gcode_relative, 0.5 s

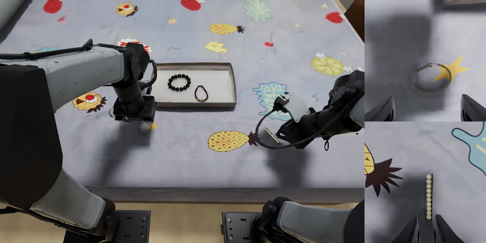R 242 -275 72, 28 20 -94, 59 -81 1, 17. L 287 143 57, 1 -1 -100, -6 -100 1, 60. Camera -3 10 564, 50 1 -87, 1 -100 0

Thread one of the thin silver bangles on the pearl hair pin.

T1 G91 G1 X-0.2 Y0.3 Z-0.4 A0.0 B0.0 C0.0 S17.3
T2 G91 G1 X0.3 Y0.0 Z1.2 A0.0 B-0.2 C0.0 S60.0
